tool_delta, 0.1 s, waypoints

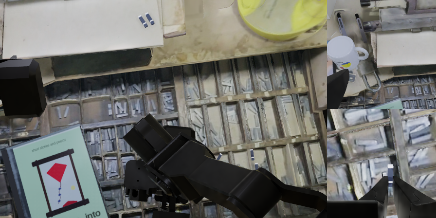R 14 882 164, -9 99 10, 8 -10 99, 3. L -225 521 240, -2 65 76, 100 -2 4, 86. Camera 797, 0 94 33, 100 0 0

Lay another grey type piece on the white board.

R533553451490512527497 L500500500
